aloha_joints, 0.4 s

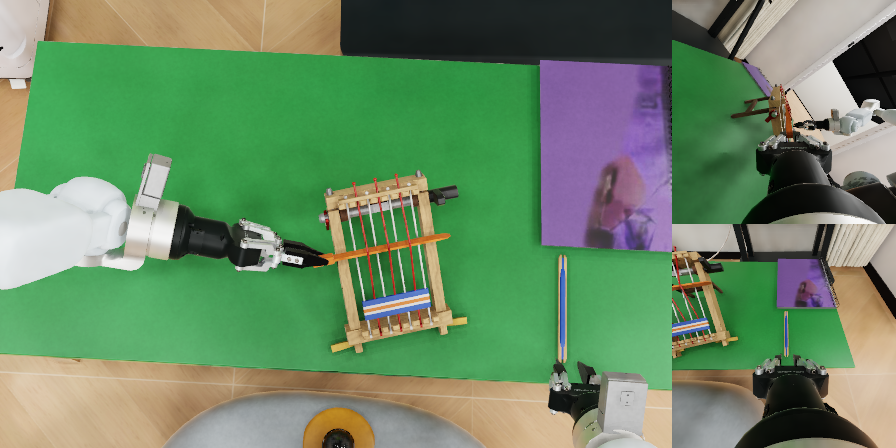R joints -2 11 -93 125 93 3 44, 317 -304 294, 50 0 -86, 2 -100 1, 27. L joints 164 54 -63 -72 -123 -5 65, 417 41 371, -5 -97 -24, -57 -17 80, 16. Camera 172 -2 1461, 26 2 -97, 9 -100 0
[2.856, 0.943, -1.105, -1.253, -2.141, -0.089, 1.132, 0.15, -0.029, 0.190, -1.619, 2.180, 1.626, 0.048, 0.773, 0.26]

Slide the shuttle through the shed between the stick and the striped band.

[2.856, 0.943, -1.105, -1.253, -2.141, -0.089, 1.132, 0.00, -0.046, 0.261, -1.615, 2.092, 1.659, 0.071, 0.735, 0.27]
